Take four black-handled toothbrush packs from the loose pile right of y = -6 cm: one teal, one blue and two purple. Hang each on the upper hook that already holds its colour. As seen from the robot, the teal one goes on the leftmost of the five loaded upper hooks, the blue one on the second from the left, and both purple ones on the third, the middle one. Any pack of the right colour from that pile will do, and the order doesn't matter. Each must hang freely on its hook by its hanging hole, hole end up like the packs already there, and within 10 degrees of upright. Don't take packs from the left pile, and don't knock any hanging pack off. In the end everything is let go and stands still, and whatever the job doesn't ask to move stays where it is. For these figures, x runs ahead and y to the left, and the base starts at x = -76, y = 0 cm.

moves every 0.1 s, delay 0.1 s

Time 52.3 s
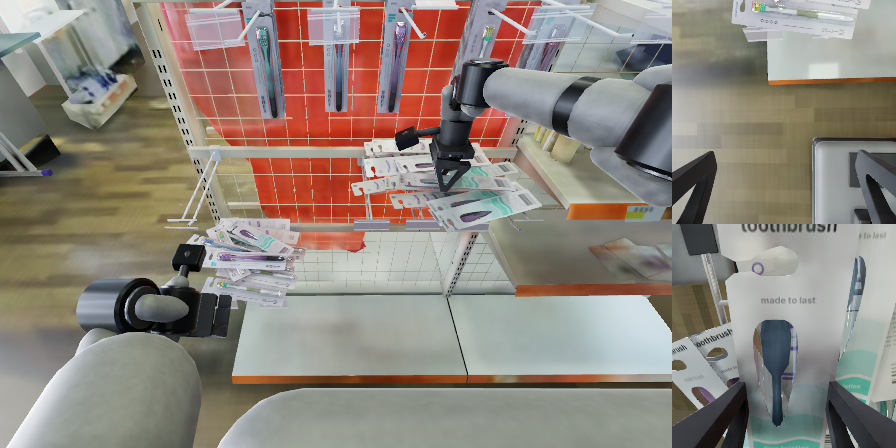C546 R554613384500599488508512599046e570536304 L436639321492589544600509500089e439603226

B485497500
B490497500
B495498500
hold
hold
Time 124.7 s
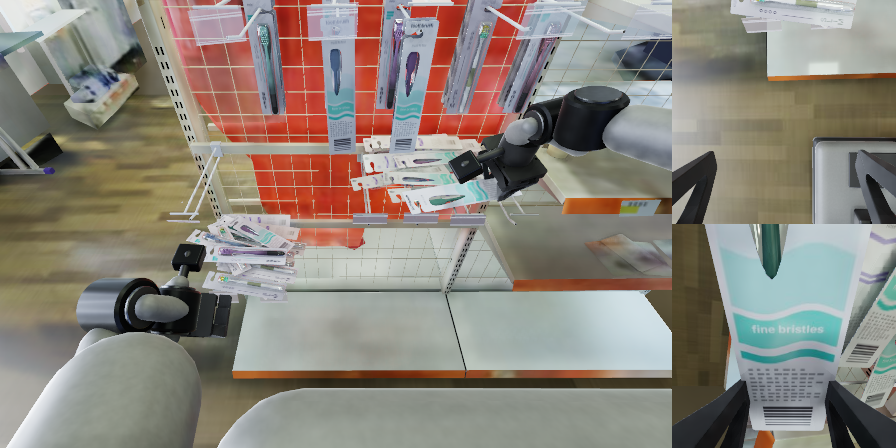C546 R578607372508597524476479595046e611539279 L438640322492589544600509500089e441605227

R462489495508503505500
R475492499506501503500
R474493500505501504500
R470492501506504505500
R459492498507503506500
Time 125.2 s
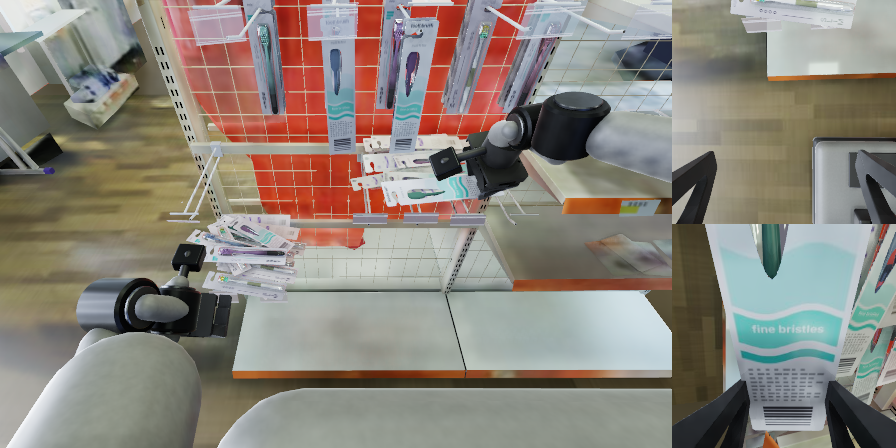C546 R566604370504594533484468593046e610540279 L438640322492589544600509500089e441605227

R469495499505500504500
R473495501505502505500
R469495501506504506500
R460495500507504507500
R468496500504501505500
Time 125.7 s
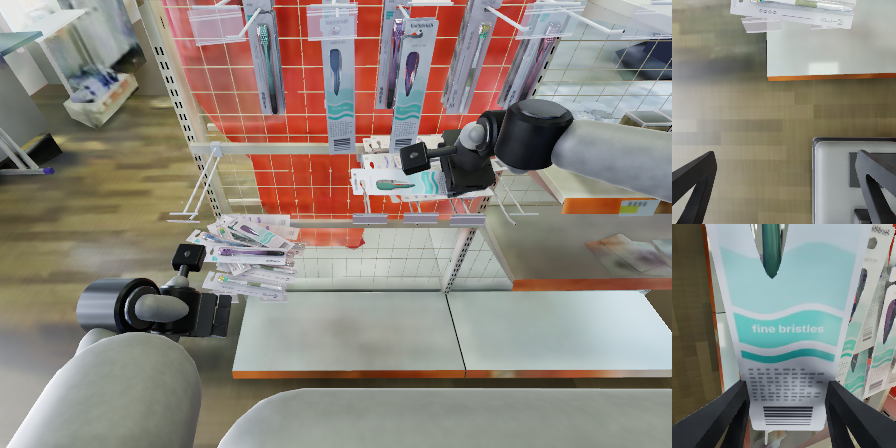C546 R549602369497591541494459591046e607545283 L438640322492589544600509500089e441605227

R472495502505502505500
R469494503506504506500
R459495502507504508500
R468496501505501506500
R471496502505503506500
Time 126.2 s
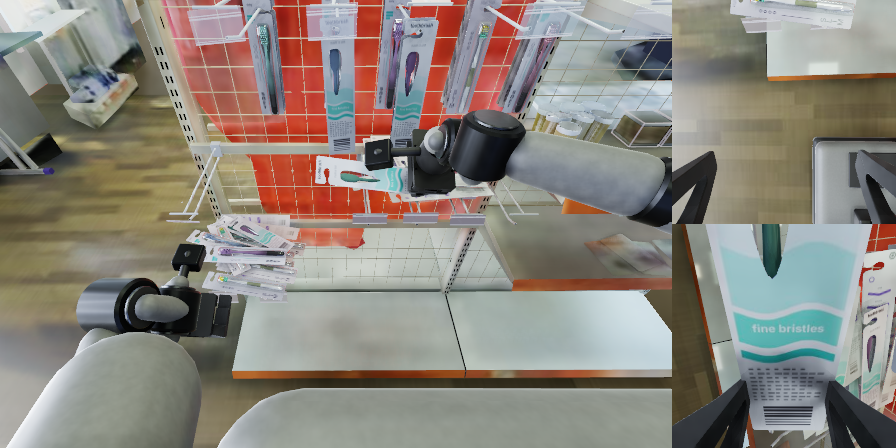C546 R535601368491588547503453588046e601552288 L438640322492589544600509500089e441605227

R469494504506505507500
R458495503507505509500
R471496503505503506500
R473497503505504507500
R471496506506506509500
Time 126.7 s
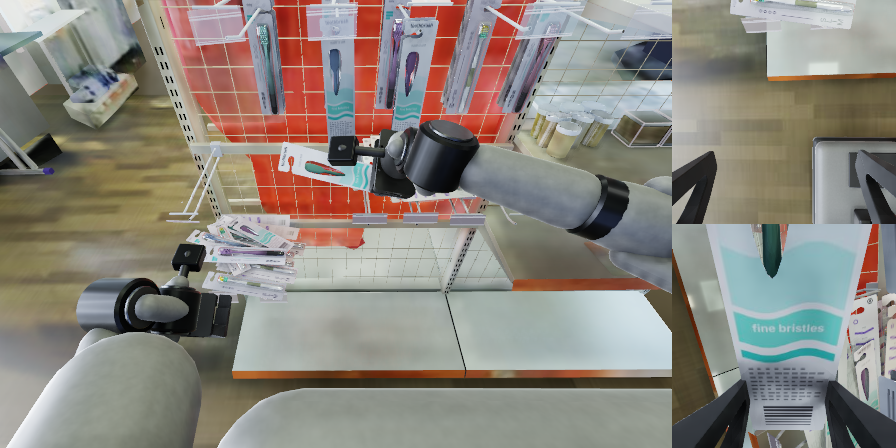C546 R521600369485582555516447583046e591563293 L438640322492589544600509500089e441605227

R462497504506506511500
R461494506507507512500
R463494507507508512500
R469496506505507510500
R468495506505508512500
